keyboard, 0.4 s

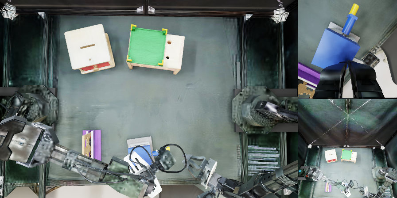R 153 769 -187, -81 45 39, 9 74 -67, 40. L -12 743 -205, 2 100 -2, 59 -3 -81, 0. Camera 884, 2 100 6, 100 -2 0

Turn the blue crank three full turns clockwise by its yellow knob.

R> a12 f16 w7 q3 j3
